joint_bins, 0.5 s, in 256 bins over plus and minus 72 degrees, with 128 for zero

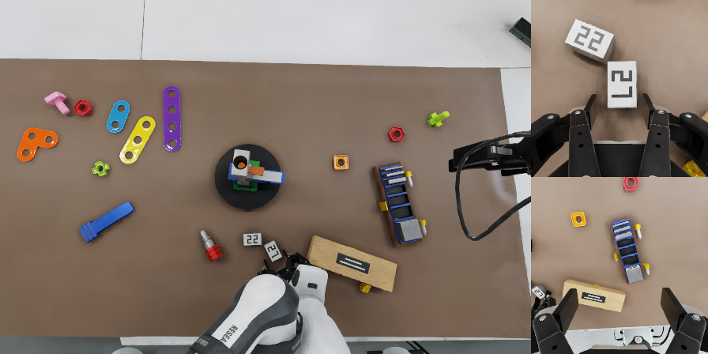R joints 5 -2 0 -96 0 94 10, 544 -358 333, 0 1 -100, -8 -100 -1, 88. L joints -56 15 -8 -123 38 131 -113, 351 -35 19, 38 21 -90, 44 -90 -2, 54. Camera 459 9 765, 16 -2 -99, 0 -100 2

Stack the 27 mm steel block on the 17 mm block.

128 128 128 128 128 128 128 255 128 128 128 128 128 128 128 158
